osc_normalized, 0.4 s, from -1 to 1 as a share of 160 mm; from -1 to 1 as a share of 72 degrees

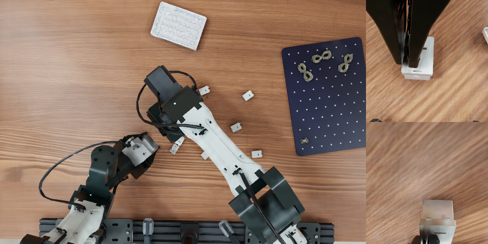R 279 83 29, -26 34 -90, -76 -65 -2, 5. L 237 113 16, 51 -58 -64, -73 -68 4, 38. Camera 294 17 894, 0 1 -100, 2 -100 -1

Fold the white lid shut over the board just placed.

[0.073, 0.002, 0.218, 0.012, -0.016, 0.000, 0.92, 0.003, -0.002, 0.003, 0.000, 0.000, -0.001, 0.17]
